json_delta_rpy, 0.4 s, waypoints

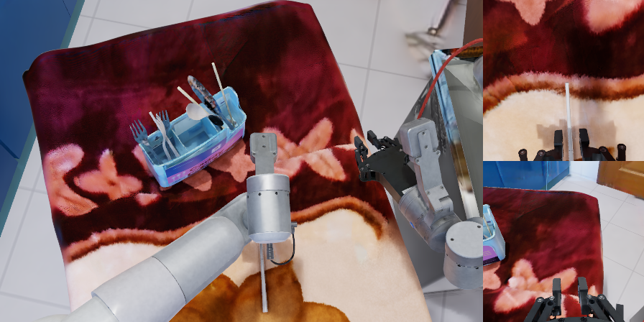R 507 -207 174, 88 23 -42, 25 -97 0, 17. L 416 -17 51, 11 -1 -99, -13 -99 0, 17. Camera 177 63 1097, 34 -6 -94, -18 -98 0

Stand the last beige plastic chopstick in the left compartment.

{"right": {"position": {"x": -0.1, "y": 0.0, "z": -0.2}, "grip": 0.26}, "left": {"position": {"x": -4.2, "y": 2.2, "z": -29.1}, "rotation": {"roll": 0.1, "pitch": 0.2, "yaw": 0.0}, "grip": 0.23}}
